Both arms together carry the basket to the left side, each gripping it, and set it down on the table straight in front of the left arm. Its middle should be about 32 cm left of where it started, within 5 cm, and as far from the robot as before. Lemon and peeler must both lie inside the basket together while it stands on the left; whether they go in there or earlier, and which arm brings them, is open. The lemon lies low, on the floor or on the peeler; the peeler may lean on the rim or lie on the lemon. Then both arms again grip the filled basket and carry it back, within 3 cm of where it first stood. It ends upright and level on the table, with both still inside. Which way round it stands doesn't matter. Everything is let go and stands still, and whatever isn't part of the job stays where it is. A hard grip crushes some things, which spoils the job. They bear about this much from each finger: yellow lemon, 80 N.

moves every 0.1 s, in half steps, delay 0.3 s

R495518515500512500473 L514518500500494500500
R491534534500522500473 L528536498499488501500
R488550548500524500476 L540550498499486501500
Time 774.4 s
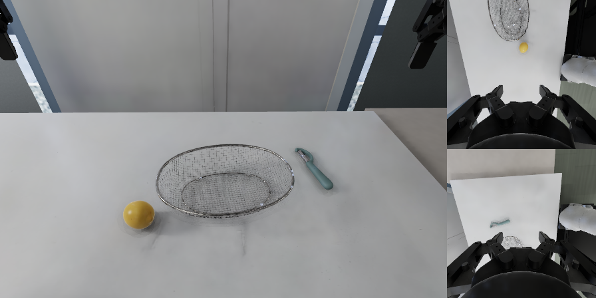C539 R571533331501600502497502400085e567449213 L419532335500600503499503400085e419449215

R488548548500526500486 L540550501499486501500
R488542545500526500500 L538546502499488501500
R486544546500526500500 L541548500497488500500
R488546548499526501500 L541548500497486500500
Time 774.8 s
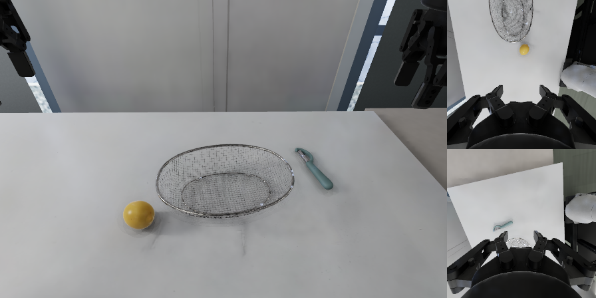C539 R569542339501600502479502402058e566446223 L426541335499600502509502400085e420448217

R489548546499524501500 L538550499499486501500
R488546545500524500500 L537550501499486501500
R486546544500526500500 L538550499499486501500
R488548542500526500500 L537550501499486501500
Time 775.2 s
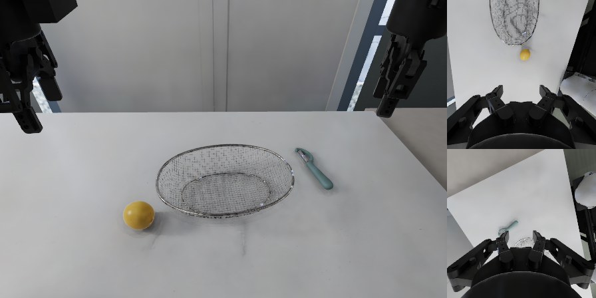C539 R566552348501600501461501408058e565442238 L433551334498600499519500402085e421446223

R490548545500524500500 L537550501500488500500
R489550544500524500500 L535552499500488500500
R489550541500526500500 L533552499499486501500
R491550539500526500500 L535554499497486500500
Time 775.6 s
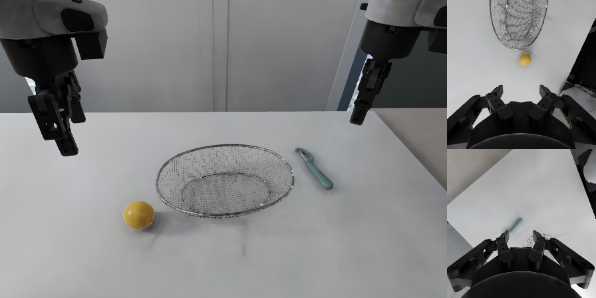C539 R564562357501600501443501417058e566442253 L441562334498600498528499404085e423444231

R492552538501524499500 L534554501497486500500
R492554538501524499500 L528554501499486501500
R492556535500526500500 L527554502499486501500
R494554531500524500500 L520552503499488501500
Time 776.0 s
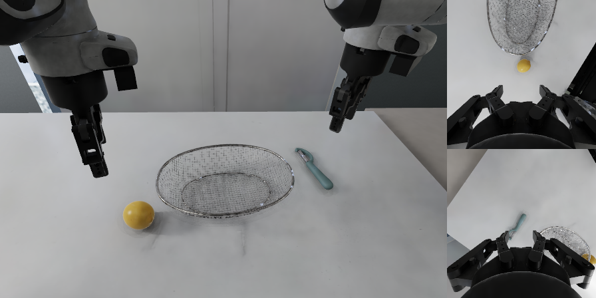C539 R561573365500600501428501430058e567444267 L448573333498600496539497408085e425442242

R494548525500520500500 L514546503499490501500
R495534515500514500500 L510530502499492501500
R500526511500518500500 L507522502499490501500
R501522510500524500500 L506520503499488501500
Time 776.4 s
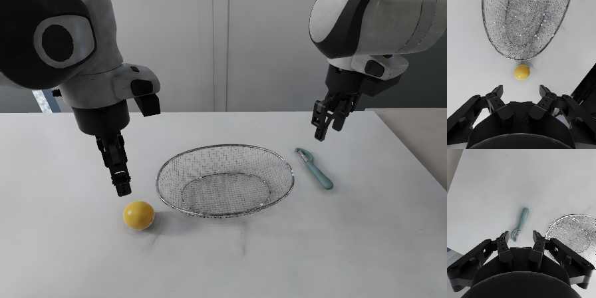C539 R560584371500600500417500444058e568448279 L452584333497600494547496412085e427442254

R500516506499514499500 L503516503500494500500
R497516506500512497500 L504514502500494500500
R500514506501516499500 L503512500499490501500
R500518506500514500500 L503518500499492501500
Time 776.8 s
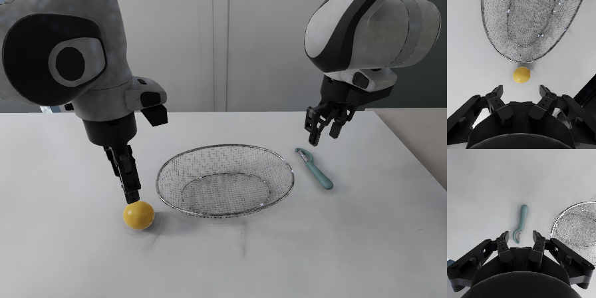C539 R559589372500600500411500455058e568450285 L454588333497600493553496415085e427442260

R501512504500508500500 L503512503
R500508506500508500500 L501508501500496500500
R498510504500512500500 L503510500499492501500
R498516504500514500500 L503514500499492501500
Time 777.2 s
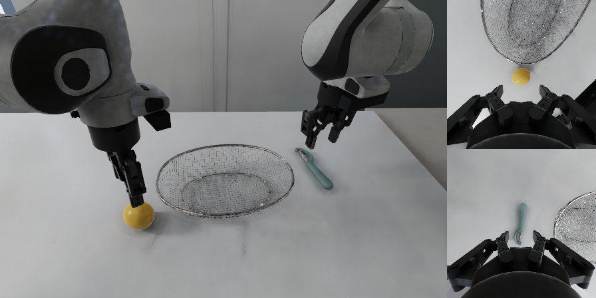C539 R559592373500600500407500464058e568451287 L454590333497600493557496418085e427443264

R500514506500512500500 L503514503500494500500
R500506503 L501506501
hold
hold
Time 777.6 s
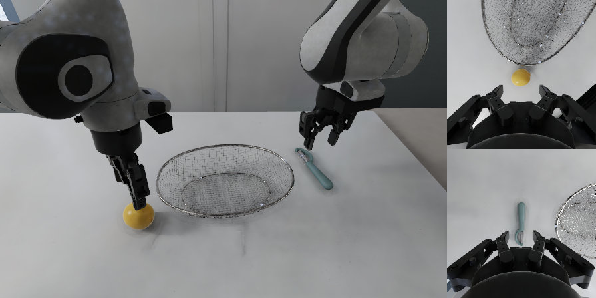C539 R559594374500600500404500473058e568452289 L454593333497600492561495421085e427443266

hold
R503520489 L500522500
R506540478 L500544497503500500500
R506554478 L500556497504500499500
R506546486503498500500 L499546499
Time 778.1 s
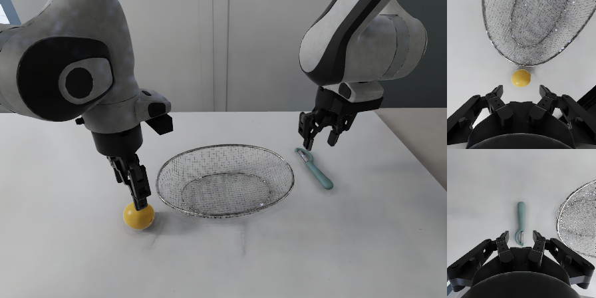C539 R559595373500600500404500473058e568453291 L454593333497600492561496421085e427444269

R503524494 L497522503503500500500
R502518496 L500518503504500499500
R500520497500498500500 L503520500
R501526499 L500526497
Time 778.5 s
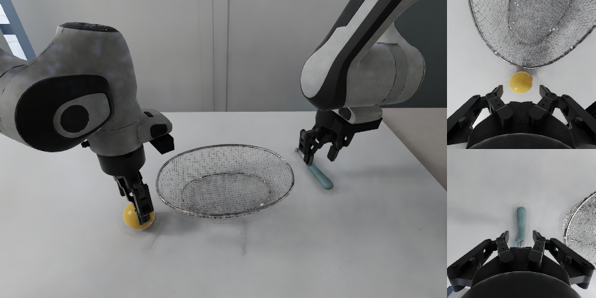C539 R560604369500600500404500473058e568456294 L454603332497600494561497421085e426447279

R501524501 L500522500
R503516503 L501514504
R500514503 L501514501
R500514500 L500514503
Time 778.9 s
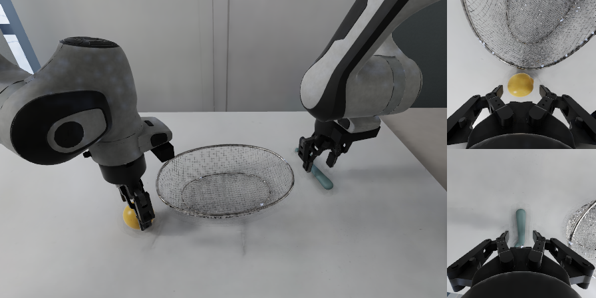C539 R560609369500600500404500472058e568457297 L454607332498600496561498421085e426448283

R500516500 L499516501
R501512501 L501512501
R500506503500500500460 L501508501500500500460
R500502503499500499460 L501504501500500500460
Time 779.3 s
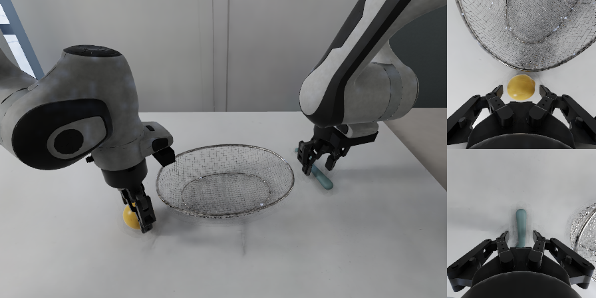C539 R560611369500600500404500472058e568459299 L454609332498600496561498421085e426450286

R500502500499500499460 L499502501500500500460
R500502500500500500460 L500502500500500500460
R501502501500500500465 L500502500500500500460
R501502501500500500475 L500502500500500500460
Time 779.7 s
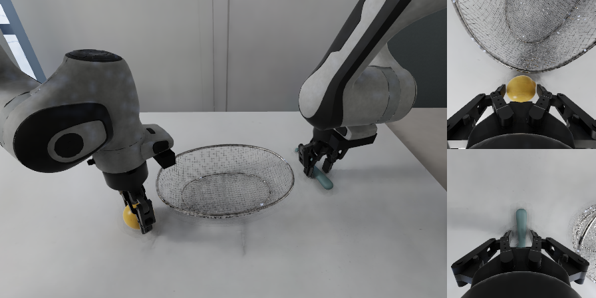C539 R560612369500600500404500472035e568460300 L454610332498600496561498421062e426451288

R500502500500500500480 L500502500500500500460
R500502500500500500480 L500502500500500500460
R500472500500500500480 L500494500
R500442500 L500486500
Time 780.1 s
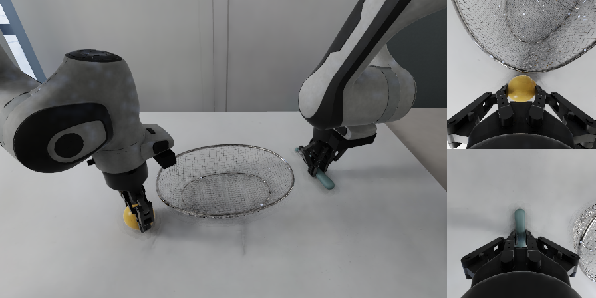C539 R560612369500600500404500472020e568459299 L454610332498600496561498421055e426451287

R500440497 L500484500
R497442494 L497478500
R496446496 L499472499
R497434497 L499470499
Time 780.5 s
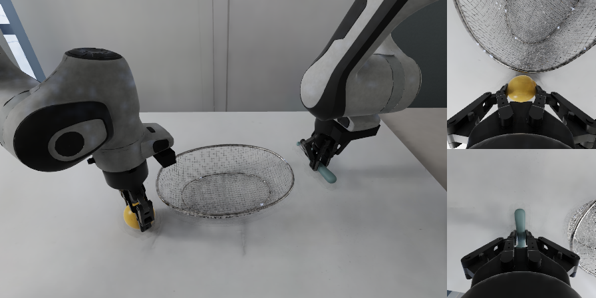C539 R561603370501600500404501472020e568456294 L455609332498600496561498421055e426450285

R478434485500484500490 L499462499
R457444478499472501490 L499458499500498500490
R440464472499470501490 L499454499500492500490
R440478472499470501490 L499456496499488501490
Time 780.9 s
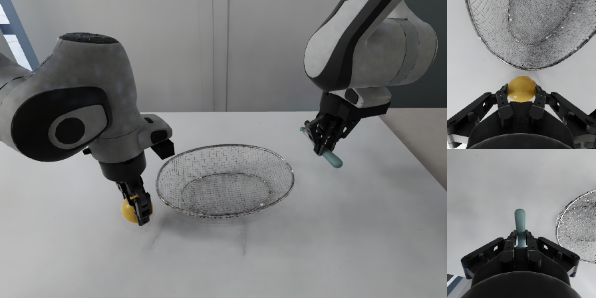C539 R560593369501600500405501469020e568451286 L455604332498600496561498421055e426447280

R438496470501470501490 L499462499499486501490
R437498472501470501490 L497462503499486501490
R437496472501472501490 L491464505499486501490
R438496473500472500490 L487466507499486501490
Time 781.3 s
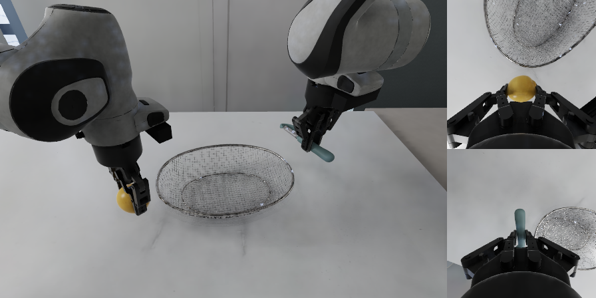C539 R546587363500600500416500445020e565447278 L454595333498600496568498427055e427444268

R438496473500470500490 L483476511499486501490
R438496473500470500490 L483484511499484501490
R440498472500470500490 L486492508497484500490
R440498472500470500490 L490492507499486501490
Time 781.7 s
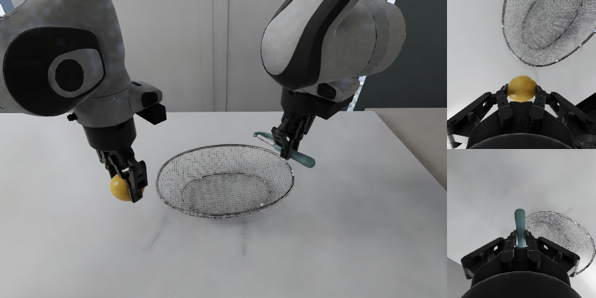C539 R533587358500600500431500428020e562447276 L452588334498600495575498434055e427442262

R441500473501470501490 L491494505499486501490
R438504473501470501490 L491494505497486503490
R445520478500470500490 L489496505497486503490
R450536479500470500490 L491498508499486501490
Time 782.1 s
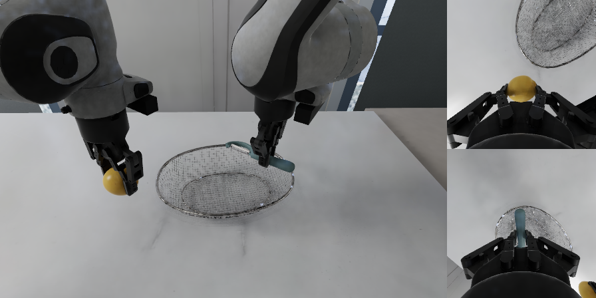C539 R519587352500600500450500413020e559447276 L449587336498600494583498444055e426442261

R465550489500472500490 L491498508499486501490
R479550492501474501490 L491498505499488501490
R490534498500482500490 L494496506499492501490
R496524501501482499490 L493498504499490501490
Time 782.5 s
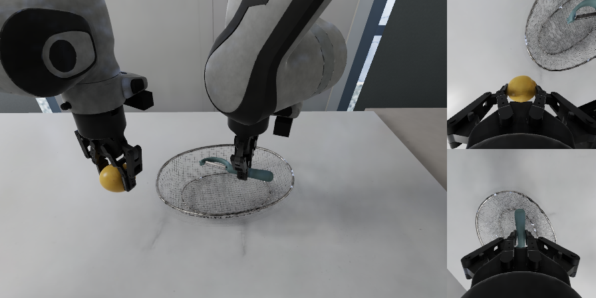C539 R508594347500600499471499404020e556449280 L447587337497600492588498453055e426442262

R496520501501476499490 L491500505499488501490
R497516500501484501490 L493498504499494501490
R499516501 L496498504499494501490
R500512503 L496498504499490501490
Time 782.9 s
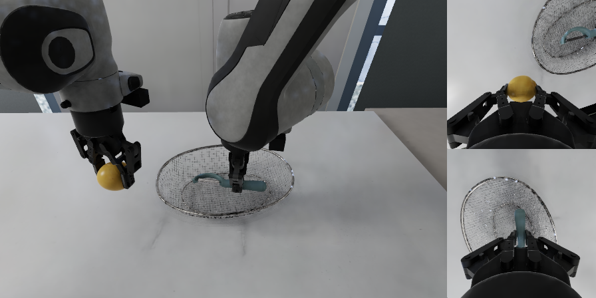C539 R507601346500600500488500401020e554452287 L446587338497600491592499461055e426443263

R497516500 L493498504500490500490
R496514501 L494498503500492500490
R499512501 L496498504500492500490
R499512501 L497498503499492501490
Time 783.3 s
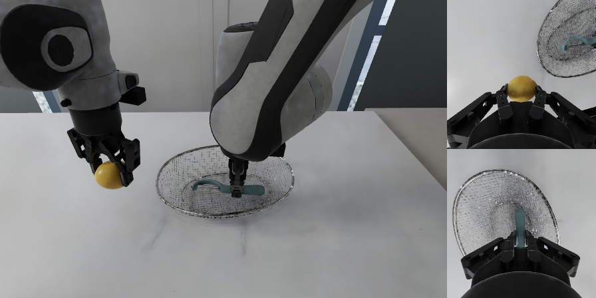C539 R507604346499600500490499401020e554454290 L445587339497599490594499466055e425443264

R499512501 L496498504499494501490
R499506501501500499522 L497498503
R499500501501500499522
R499498501500502500522
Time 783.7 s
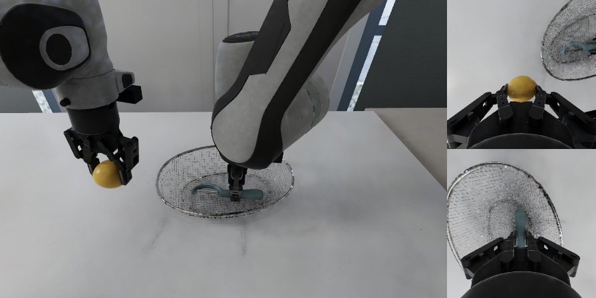C539 R506608346499600500490499401020e553456292 L444587340497599490596500472055e425443264

R501498501500502500514
R501498501500500500505
hold
hold
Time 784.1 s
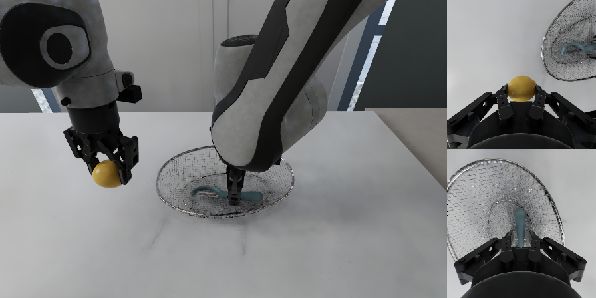C539 R506608346500600500489500401042e552456292 L444587340497599490596500472055e425443265

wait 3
R500470500
R500440500
R500446497
R509452497 L517500506501496499490
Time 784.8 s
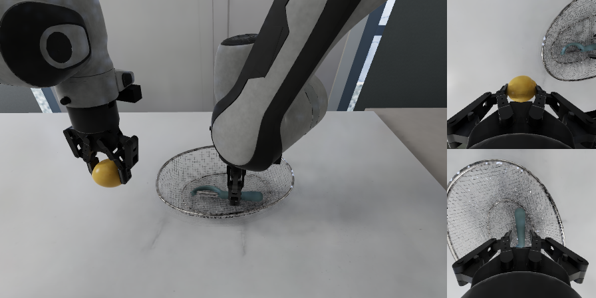C539 R506606346500600500489500401042e553455290 L444587340497599490596500472055e425443265

R516454502 L535500511503492500490
R521434508 L544500514503492500490
R534448506501490504500 L551504515503492500490
R546472508501482510500 L555502522503490500490
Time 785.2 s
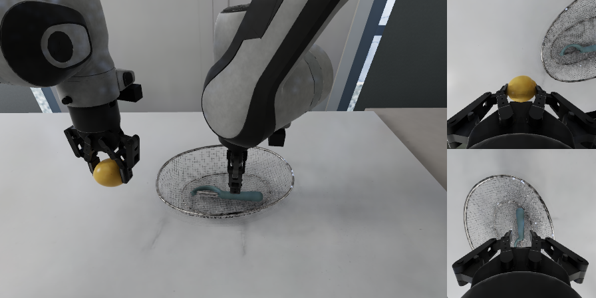C539 R507594347500600500489500401042e555450282 L447586341498600491597500475055e425443266

R566492517501482513500 L566502526503490500490
R563494520501480513500 L567502524503488500490
R556498518501480513500 L562502521501488499490
R562500518502480514500 L562504521503490500490
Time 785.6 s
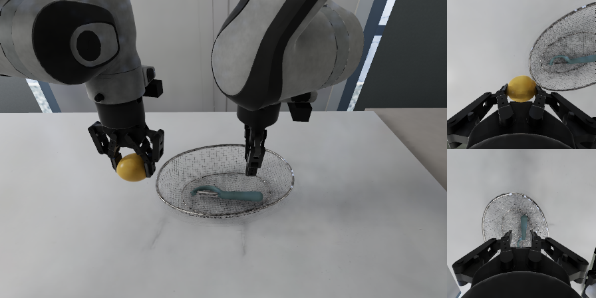C539 R515586349496600501497501400042e559446273 L457586344498600492598500480055e426444269

R563498520504480513500 L563502523503490500490
R563498520503480511500 L565502524501488501490
R560498520503480511500 L562502524501488501490
R560498520501480513500 L562504524503490500490
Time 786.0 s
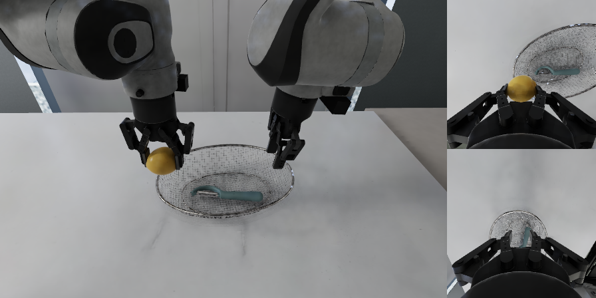C539 R530586354485599501514503401042e562445272 L472586349499600495599500489055e428446277

R548498515501480513500 L563506523503490500490
R534500512501480513500 L563508523503488500490
R522500509501480513500 L559518524503488500490
R524502510501482513500 L555530522503490500490
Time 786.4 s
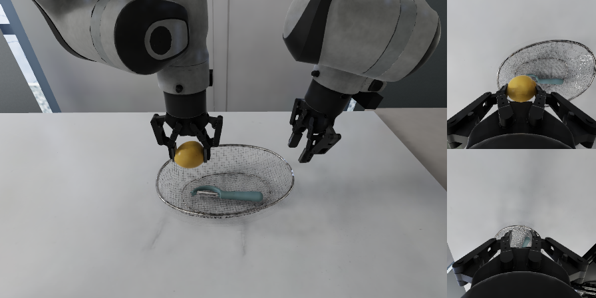C539 R541585357478598500527506404042e565445273 L483586353500600496600500496055e430449283

R525500509501482513500 L541546517503490500490
R521500508503482511500 L529550513503490500490
R514500506501488507500 L515538507501492501490
R506502503506482503500 L510528507503492500490
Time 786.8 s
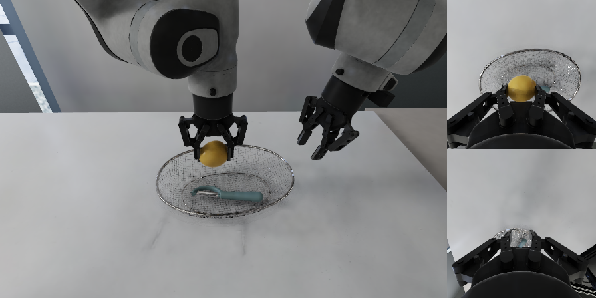C539 R548585359469595496542510410042e568446275 L496592358500600498600500506055e434454292

R501502501510472502500 L508524506503490500490
R503502500506484500500 L504520502503494500490
R503502500506486500500 L504520502
R501502501507480502500 L504516504
